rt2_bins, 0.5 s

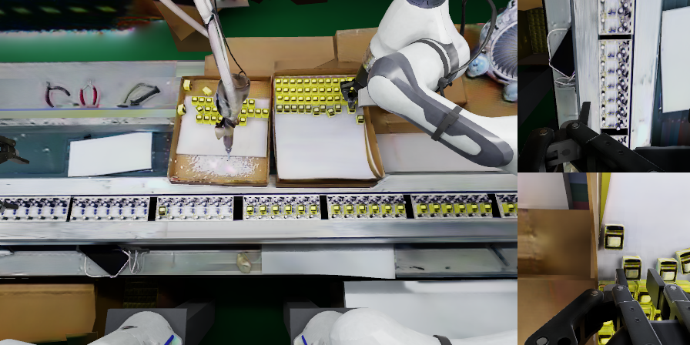R 616 -323 47, 0 1 -100, -5 100 1, 25. L 338 433 201, 0 0 -100, 100 1 0, 88. Camera 191 -54 762, 29 1 -96, 0 -100 -1

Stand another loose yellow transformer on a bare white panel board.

0 128 127 120 128 128 130 166 128 128 128 128 128 128 0
